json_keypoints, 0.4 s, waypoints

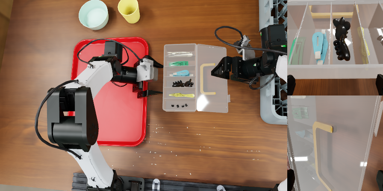R 384 -103 48, 1 68 -73, 4 -73 -68, 94. L 369 113 42, 2 -85 -53, -100 -2 0, 93. Camera 149 3 869, 19 19 -96, 5 -98 -18
{"right": {"points": [382.5, -185.4, 135.4, 381.4, -61.8, 86.7, 385.9, -145.0, 8.9]}, "left": {"points": [367.2, 214.9, 105.3, 312.8, 112.2, 41.5, 425.9, 114.2, 42.0]}}

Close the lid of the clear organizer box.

{"right": {"points": [375.5, -184.0, 127.6, 371.9, -60.5, 78.8, 373.2, -143.8, 1.0]}, "left": {"points": [366.3, 212.9, 104.2, 310.1, 110.6, 40.6, 424.1, 112.6, 39.0]}}
